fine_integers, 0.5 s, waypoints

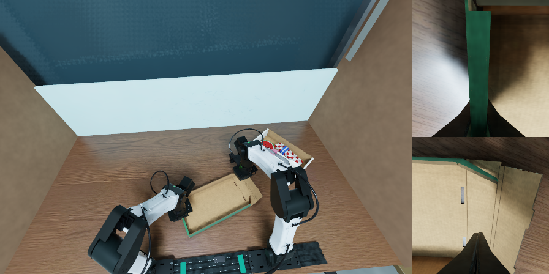R 338 -192 76, -3 0 -100, 36 -93 -2, 0. L 203 121 20, -1 1 -100, 35 -94 -1, 8. Camera -45 9 872, 65 -4 -76, -8 -100 -2
33819,-19175,7635,-30773,-5752,484,0,20331,12094,2037,-30805,-5515,168,804

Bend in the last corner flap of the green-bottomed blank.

41672,-16886,7239,-30934,-5665,128,0,20343,12112,2036,-30795,-5514,154,0
